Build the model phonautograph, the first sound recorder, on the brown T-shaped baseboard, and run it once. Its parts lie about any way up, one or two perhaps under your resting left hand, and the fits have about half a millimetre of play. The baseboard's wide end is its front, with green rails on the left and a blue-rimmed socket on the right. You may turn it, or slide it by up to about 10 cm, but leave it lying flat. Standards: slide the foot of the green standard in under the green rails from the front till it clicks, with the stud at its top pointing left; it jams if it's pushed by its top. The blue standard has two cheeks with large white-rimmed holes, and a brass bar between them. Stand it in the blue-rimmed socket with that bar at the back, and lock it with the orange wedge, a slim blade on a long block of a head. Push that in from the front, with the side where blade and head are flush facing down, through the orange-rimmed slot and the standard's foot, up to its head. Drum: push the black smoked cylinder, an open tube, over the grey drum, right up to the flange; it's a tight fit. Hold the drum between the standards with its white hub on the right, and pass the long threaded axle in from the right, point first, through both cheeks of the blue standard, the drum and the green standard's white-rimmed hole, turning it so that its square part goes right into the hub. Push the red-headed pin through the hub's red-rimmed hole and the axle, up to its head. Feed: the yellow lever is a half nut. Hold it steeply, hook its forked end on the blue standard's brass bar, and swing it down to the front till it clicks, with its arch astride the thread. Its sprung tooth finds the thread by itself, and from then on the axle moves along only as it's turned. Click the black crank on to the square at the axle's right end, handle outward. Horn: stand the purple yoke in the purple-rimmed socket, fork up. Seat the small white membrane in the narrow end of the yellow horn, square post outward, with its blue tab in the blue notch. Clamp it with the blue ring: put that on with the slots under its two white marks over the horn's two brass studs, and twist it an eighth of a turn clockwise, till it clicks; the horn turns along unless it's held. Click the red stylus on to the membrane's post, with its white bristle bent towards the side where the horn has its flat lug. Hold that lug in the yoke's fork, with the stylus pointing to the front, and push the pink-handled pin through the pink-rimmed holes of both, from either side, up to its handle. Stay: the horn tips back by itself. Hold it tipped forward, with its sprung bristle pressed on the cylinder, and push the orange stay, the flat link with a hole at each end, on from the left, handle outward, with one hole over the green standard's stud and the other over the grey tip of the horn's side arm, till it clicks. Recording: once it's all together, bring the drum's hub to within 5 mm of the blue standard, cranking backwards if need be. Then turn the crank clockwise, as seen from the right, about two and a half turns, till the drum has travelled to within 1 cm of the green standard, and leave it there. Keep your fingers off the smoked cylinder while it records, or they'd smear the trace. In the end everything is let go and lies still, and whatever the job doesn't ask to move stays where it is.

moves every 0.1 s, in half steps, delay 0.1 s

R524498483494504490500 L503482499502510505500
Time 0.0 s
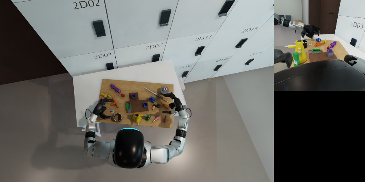C569 R551758327401509511510492599095e565748259 L466774322599513499503482598095e441755257

R548498466490508480500 L506466496505520509500
R549496464488508479500 L510462498505520509500
R550490462489508477500 L523466498504522511500
R558490459488510474500 L535472497501526516500
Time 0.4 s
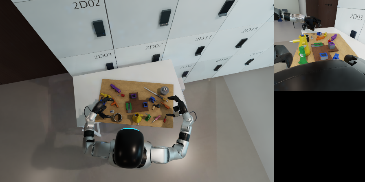C569 R558758322403520514514496599095e569746254 L467770322598519490513481597095e439753259

R553492464489510477500 L533478496501524516500
R553490464489510477500 L538486496499524520500
R560490458488512474500 L542490496500524522500
R556492463490510475500 L537492498499522520500
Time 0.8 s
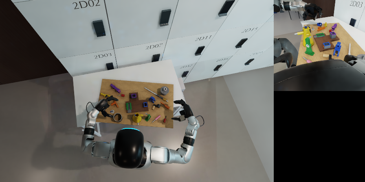C569 R568758315408534518519502598095e572742248 L473766321593528476529483594095e437752262

R555490465490510475500 L541492498499520524490
R562490459488512474500 L548490501501522530490
R549492468491508478500 L538492501502516523493
R544492475494508481500 L541492502502516528481
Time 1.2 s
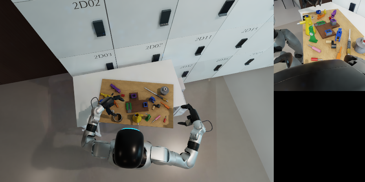C569 R577757308415549520526506596095e575737242 L481765321584541464544488589090e437750268

R544492475492508480500 L548488506502516532483
R536494477494506486500 L565474512507516539470
R520494490497504492500 L568472511508512542477
R511496496 L547480508506506529485
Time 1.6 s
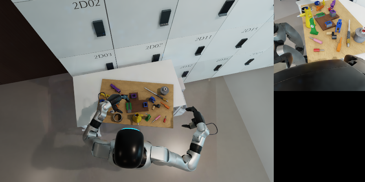C569 R582757305420556520529507595095e576734240 L491761322570557457555495583065e440748276

R508498497 L544478506508502524474
R508498497 L551468505511500523478
R508498497 L564456507516500526485
R508500497 L562462501516498526493
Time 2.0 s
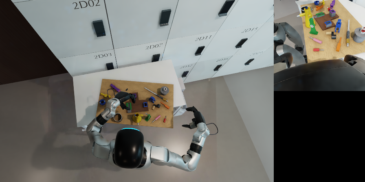C569 R583756304420557521529506595095e576734240 L501756323559569458559499581039e446744286

R505500498 L564464496518496522500
L568464493519496520500
L544476497514496513500
L544494492516496517500
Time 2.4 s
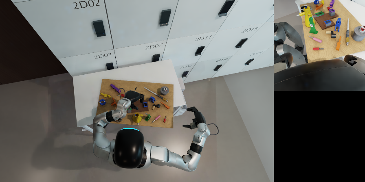C569 R584756304421557521530507595095e576734239 L513749321548580464561499579036e456739296

L554506486519494520500
L561504485523496520500
L542532487519494520500
L526550493518494518500
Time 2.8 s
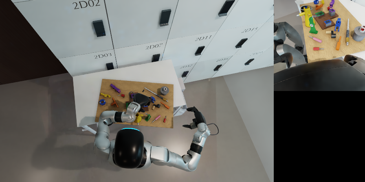C569 R584756304421557521530507595095e576734239 L522751317538588471561499579036e466735299

L521554493517496515500
L513532500513496509500
L507526504511496505500
L505524503509498504500
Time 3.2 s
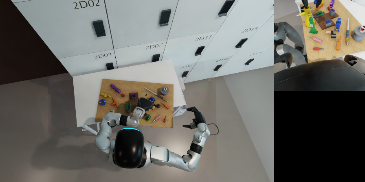C569 R584756304421557521530507595095e576734239 L525760315530592477561501579036e471737297

L504524500509498504500
L503514504508498502500e508522484
L503510504507498499500e506522483
L505506504507498499500
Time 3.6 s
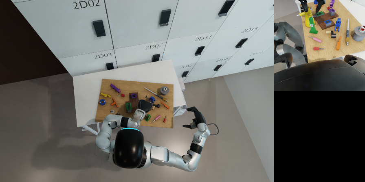C569 R584756304421557521530507595095e576734239 L525766313527594478560502580036e471740295

L505502507509498500500
L505504504507498499500
L504508502506500501500
L504506502
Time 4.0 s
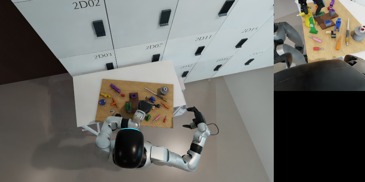C569 R584756304421557521530507595095e576734239 L525768313526594479560501580036e471743293

L505500504507500499500
L505496507505500498500
L505492507
L504492506
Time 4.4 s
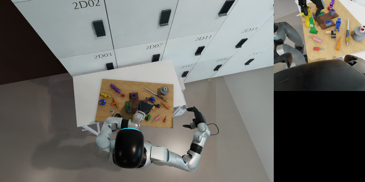C569 R584756304421557521530507595095e576734239 L525769313526594479560501580036e471743293

L505492504
L505492504
L504492506
L502494505
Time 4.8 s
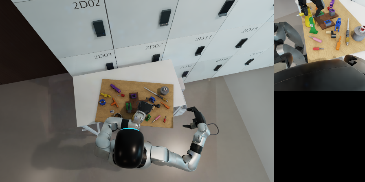C569 R584756304421557521530507595095e576734239 L526769313526594480560501580036e471743293

L503496504
L501498503
hold
hold
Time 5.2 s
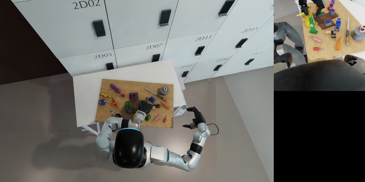C569 R584756304421557521530507595095e576734239 L526769313527594480560500580036e472744293

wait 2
L504510495
L509518491499500497500
L510524489
L506518492
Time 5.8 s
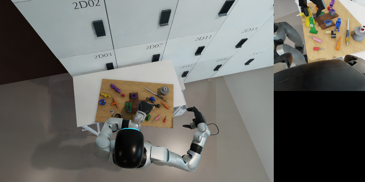C569 R584756304421557521530507595095e576734239 L527770313528594481560498580036e472744292

L506516492
L507518490
L509520487
L506522487496502498500
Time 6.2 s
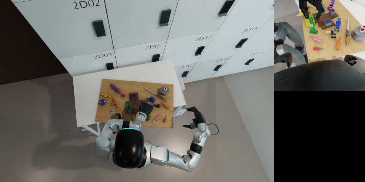C569 R584756304421557521530507595095e576734239 L528772312528594482559497580036e473746290

L506522487
L505516489
L504508493
L504506493
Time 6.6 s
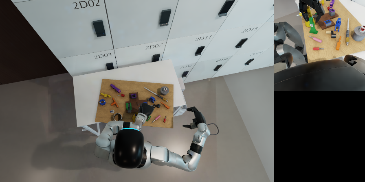C569 R584756304421557521530507595095e576734239 L529774312529594482560497580036e473748288

L502506492
L502506492
L502504492
L501504494
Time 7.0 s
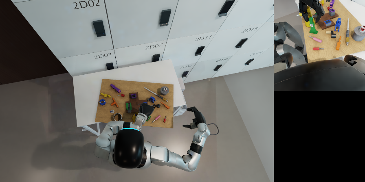C569 R584756304421557521530507595095e576734239 L529775311529594481560497580036e473748288

L500502496
L500502496
hold
hold
hold
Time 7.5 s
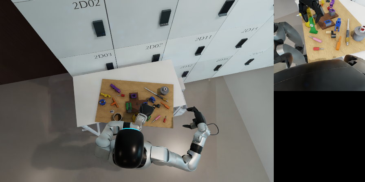C569 R584756304421557521530507595095e576734239 L529775311529594480560498580036e473748288

hold
hold
L500500500500500500467
L500500500500500500467
L500500500500500500478
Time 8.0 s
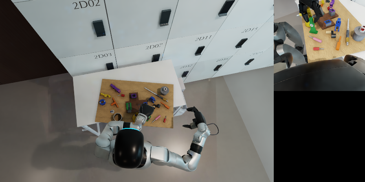C569 R584756304421557521530507595095e576734239 L529775310529594480560498580020e473748288

L500500500500500500488
L500500500500500500488
L500500500500500500488
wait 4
L499480502
L497458501
L500438500496502500490
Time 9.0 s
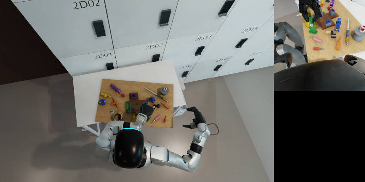C569 R584756304421557521530507595095e576734239 L529773310528594479561499580015e474747289

L504430495489504504490
L503426490485506504490
L501422489480506504490
L491414491479508501490e499450529
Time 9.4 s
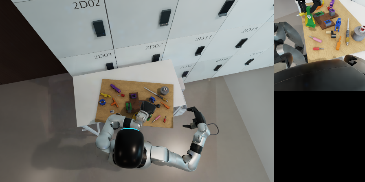C569 R584756304421557521530507595095e576734239 L530761309525593473564505577015e475738296

L482402500480510499490e492446530
L467402535495508496490
L459408560508508493490
L455444574516504494490
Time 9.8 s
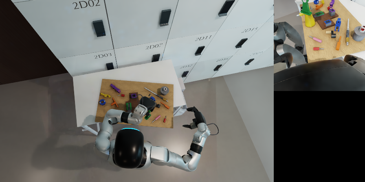C569 R584756304421557521530507595095e576734239 L526746311523591465568511573015e473730301

L459466575522504495490
L463484571523502498490
L463510567520502501490
L465528563519502503490
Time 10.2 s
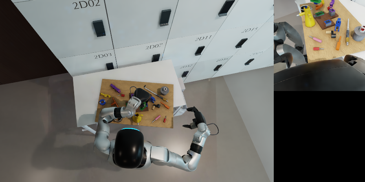C569 R584756304421557521530507595095e576734239 L518742323523594475570502572015e465729301

L466538557517502502490
L474548540512504499490
L479560525504504497490
L486552515
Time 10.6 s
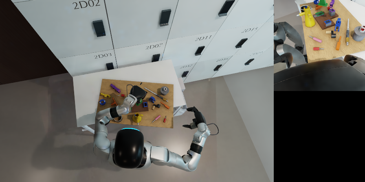C569 R584756304421557521530507595095e576734239 L513751330521596481571498570015e459734299

L489548508497504496490
L490546502497504496490
L493534501
L495526502497500496490
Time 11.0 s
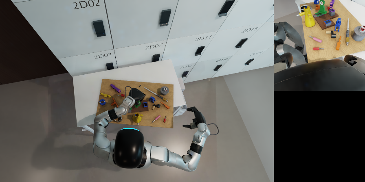C569 R584756304421557521530507595095e576734239 L511761330522595478573499568015e456739295

L497524501
L496520500
L498516504
L499514506
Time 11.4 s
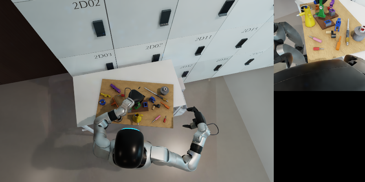C569 R584756304421557521530507595095e576734239 L511766329523594476573499568015e456741294

L497514505
L497506505
L498506508
L498508508
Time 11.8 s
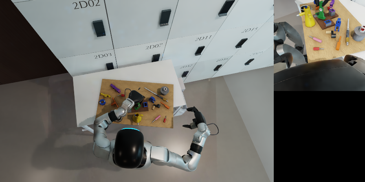C569 R584756304421557521530507595095e576734239 L511769329523594476573499568015e456742293

L499512506
L497512505
L497506505
L496500507
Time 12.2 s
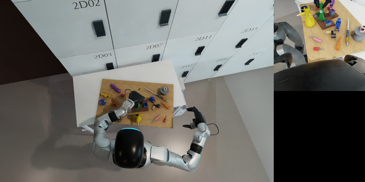C569 R584756304421557521530507595095e576734239 L511771329523594476573499568015e456743292

L498496508
L498496508
L498496508
L499494506
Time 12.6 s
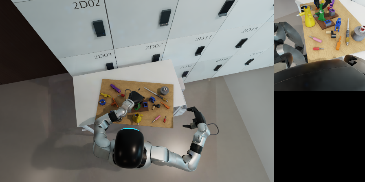C569 R584756304421557521530507595095e576734239 L511772329523594476573500568015e456743292

L499494506
L499494506
L500496504
L498498504
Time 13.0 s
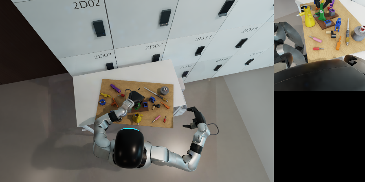C569 R584756304421557521530507595095e576734239 L511771330523594477573499568015e456743292

hold
hold
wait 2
L500506500498500499490
L499510502
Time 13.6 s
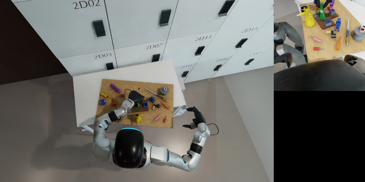C569 R584756304421557521530507595095e576734239 L510771330524594477573499569015e456743292

L499514502
L501512498
L502508496
L501506494
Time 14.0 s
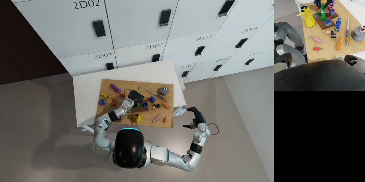C569 R584756304421557521530507595095e576734239 L510772331524594477573498569015e456743292

L501506494
L501506494
L501504494
L501504494
L500500500500500500490
L500500500
hold
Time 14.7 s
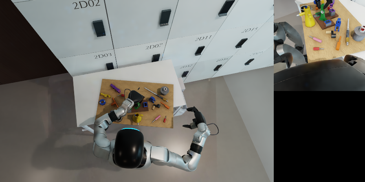C569 R584756304421557521530507595095e576734239 L510772331524594477573498569015e456743292

hold
L500500500500500500519
L500500500500500500519
L500500500500500500516
L500500500500500500511
L500500500500500500509
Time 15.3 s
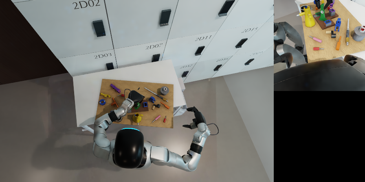C569 R584756304421557521530507595095e576734239 L510773331524594477573498569022e456743292

L500500500500500500507
L500500500500500500506
L500500500500500500506
L500500500500500500506
L500500500500500500505
L500500500500500500505
L500500500500500500505
L500500500500500500505
L495480506500500500505
L490460511500500500505
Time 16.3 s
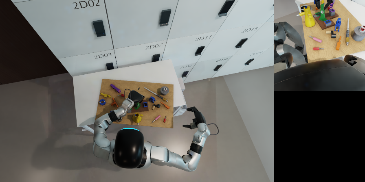C569 R584756304421557521530507595095e576734239 L510772331524594477573498569025e456743292

L488442514498500499505
L488438516499500497505
L481442520486500493505
L477446524475500488505
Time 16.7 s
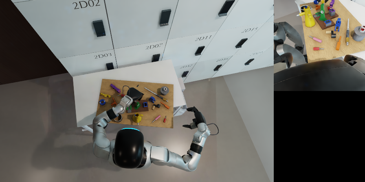C569 R584756304421557521530507595095e576734239 L508764333524594475573500569025e454739295

L480464523465500481506
L483482521462500477506
L488494514462502473506
L494498513466504470506
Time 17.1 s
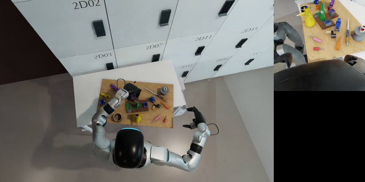C569 R584756304421557521530507595095e576734239 L505760336533585458573506568025e454736297

L497502510468502466506
L498506508471500464505
L500514504474498463505
L501520503477496464505
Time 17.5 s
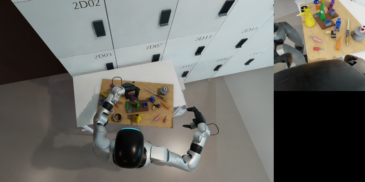C569 R584756304421557521530507595095e576734239 L504762337546567442574506566026e456736298

L503518499484496474505
L503514499491496482505
L505510498496498489505
L506510496497498492505
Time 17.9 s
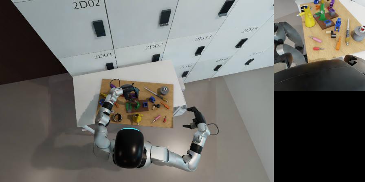C569 R584756304421557521530507595095e576734239 L504766337556555438574502568026e458737297

L506508496497498492505
L506508496497498492505
L506508496497498492505
L504506497499500493505
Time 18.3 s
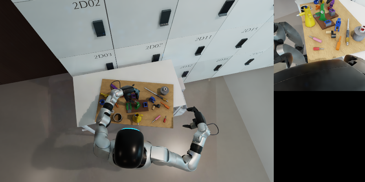C569 R584756304421557521530507595095e576734239 L505768336558552437573501568026e459738297

L503500499500500496505
L502496501501500498505
L503494504501500498505
L501494503501498498505
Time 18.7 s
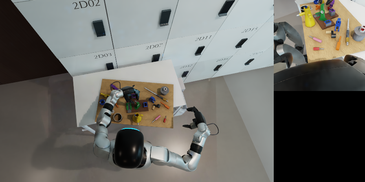C569 R584756304421557521530507595095e576734239 L506769335558551437573501568026e459739296

L501496503501498498505
L504494502502500496505
L500498500500500500505
L500500500500500500505
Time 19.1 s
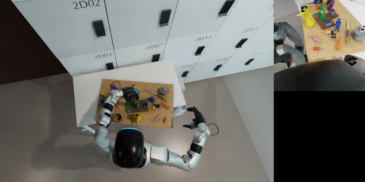C569 R584756304421557521530507595095e576734239 L506769335559550437573500569026e459739296

L502498501500500500505
L499500502500500500505
L500500500500500500505
L500500500500502500505
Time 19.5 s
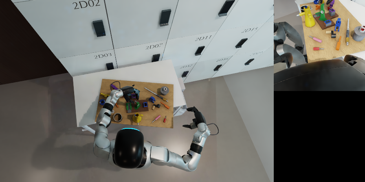C569 R584756304421557521530507595095e576734239 L506769336560550437573500569026e459739296

L501498498500502500505
L500500500500500500505
L500500500500500500505
L498502499500500500505
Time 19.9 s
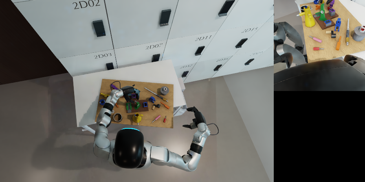C569 R584756304421557521530507595095e576734239 L506768335559550437573500568026e459739296

L498502499500500500505
L500502500500500500505
L500500500500500500505
L505506494500496500505
L511510487500496500505
L513512486500496500505
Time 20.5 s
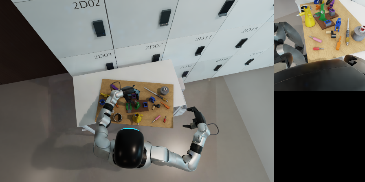C569 R584756304421557521530507595095e576734239 L506769335560550437572500569026e459739296

L510506494501498503505
L508506493501498503505
L509508491501498503505
L512510488500496500505
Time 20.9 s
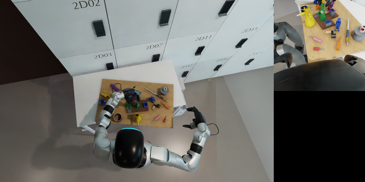C569 R584756304421557521530507595095e576734239 L508771333561550438571500570026e458742294

L512508490500496500505
L511506492502498501505
L506504496502500501505
L504502497502500501505
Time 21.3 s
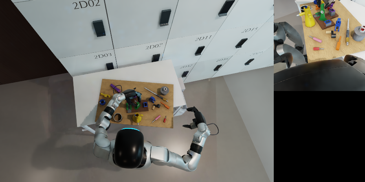C569 R584756304421557521530507595095e576734239 L509772331562549439570500572026e458743293

L501502498499500502505
L501502498501500503505
L500502500501500503505
L500502500502500501505
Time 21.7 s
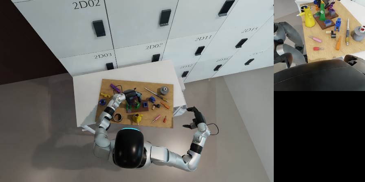C569 R584756304421557521530507595095e576734239 L510772331562549439570500572026e458744292

L500502500500500500505
L500502500500500500505
L500500500500500500473
L502500501500500500473
